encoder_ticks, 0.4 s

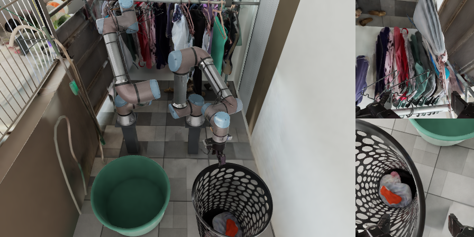R joints 115 -93 -106 -65 89 -80, -532 -368 611, -11 -3 -99, 96 26 -12, 88. L joints -68 -45 -80 -87 83 13, 255 197 1125, 82 19 -54, -15 98 11, 88. Camera -1287 -153 1696, 71 1 -71, 1 -100 0
3354,991,845,1308,3055,1139,88,1272,1532,1133,1055,2989,2196,88

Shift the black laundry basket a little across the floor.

3355,987,838,1317,3054,1144,62,1272,1532,1133,1055,2989,2196,88
